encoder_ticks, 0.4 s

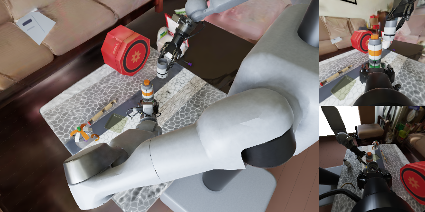R joints 30 29 -88 97 55 -13 -37, 461 -129 292, 12 63 -77, 98 -20 -1, 56. L joints 4 -49 87 -94 -64 -17 -20, 459 -15 155, 58 -67 -46, -75 -66 0, 56. Camera 28 449 992, 36 -46 -82, -79 -62 0
2392,2379,1043,3157,2672,1904,1627,56,2094,1488,3036,975,1325,1853,1819,56

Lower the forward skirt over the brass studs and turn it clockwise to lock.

2438,2597,1073,2989,2621,2036,1373,15,2094,1488,3036,975,1325,1853,1819,15
